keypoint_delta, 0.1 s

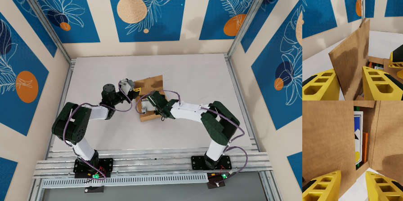R 21 876 503, -13 73 67, -14 -69 71, 36. L -95 806 556, 75 17 64, 64 9 -77, 30. Camera 956, -2 86 50, 100 2 0

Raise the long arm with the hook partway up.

R502503499501500499502508494 L499501500499499502505500496
